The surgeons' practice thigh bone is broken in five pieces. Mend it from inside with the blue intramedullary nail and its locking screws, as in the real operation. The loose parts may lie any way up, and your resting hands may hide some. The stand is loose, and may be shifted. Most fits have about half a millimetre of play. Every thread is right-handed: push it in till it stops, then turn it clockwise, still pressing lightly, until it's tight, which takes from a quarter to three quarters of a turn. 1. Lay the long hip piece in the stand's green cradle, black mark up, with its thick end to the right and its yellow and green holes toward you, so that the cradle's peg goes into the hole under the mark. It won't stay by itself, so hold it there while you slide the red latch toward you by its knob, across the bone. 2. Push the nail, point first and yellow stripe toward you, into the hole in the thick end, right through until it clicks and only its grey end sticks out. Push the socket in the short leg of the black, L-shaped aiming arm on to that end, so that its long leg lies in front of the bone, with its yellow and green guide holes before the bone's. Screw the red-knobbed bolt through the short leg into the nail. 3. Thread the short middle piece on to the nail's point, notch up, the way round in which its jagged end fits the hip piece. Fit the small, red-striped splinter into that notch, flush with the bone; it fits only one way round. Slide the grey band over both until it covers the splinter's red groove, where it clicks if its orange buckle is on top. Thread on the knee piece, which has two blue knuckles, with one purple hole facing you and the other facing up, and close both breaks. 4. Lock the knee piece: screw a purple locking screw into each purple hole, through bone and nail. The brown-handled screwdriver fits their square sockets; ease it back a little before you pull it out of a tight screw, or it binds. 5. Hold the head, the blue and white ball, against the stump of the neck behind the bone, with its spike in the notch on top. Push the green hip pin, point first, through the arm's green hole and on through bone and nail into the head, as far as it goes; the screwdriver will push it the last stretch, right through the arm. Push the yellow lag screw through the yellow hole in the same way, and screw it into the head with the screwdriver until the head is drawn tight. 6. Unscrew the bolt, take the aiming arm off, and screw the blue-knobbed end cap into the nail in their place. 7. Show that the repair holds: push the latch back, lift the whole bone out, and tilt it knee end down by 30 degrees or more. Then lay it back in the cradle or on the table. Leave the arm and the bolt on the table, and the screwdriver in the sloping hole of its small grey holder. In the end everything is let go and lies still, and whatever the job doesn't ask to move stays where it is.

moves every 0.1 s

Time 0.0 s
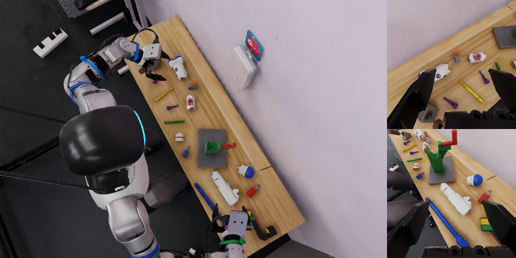C575 R529732251503557582599509490080e482697211 L477731370578562491488502401080e415692338

L510489479500498501467
L521479457500496502467
L531468439500497502480
L531468437500497502500
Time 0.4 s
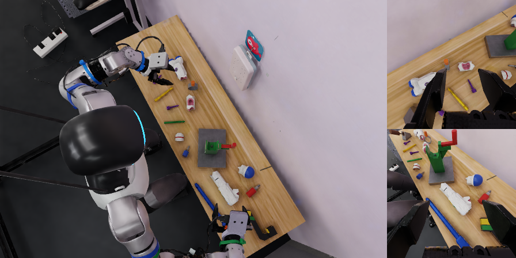C575 R529732251503557582599509490080e482697211 L484724357577564495492502400048e414692336

L528471435500498504500
L526475433499500505500
L523480432500502507500
L518488431500503510500
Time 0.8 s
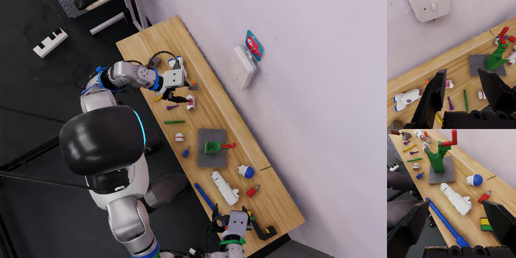C575 R529732251503557582599509490080e482697211 L497713337578563500495505400048e430698340

L516494423499510512500e543445554
L522494418496509512500
L516514423494506516500
L516527427495507516500
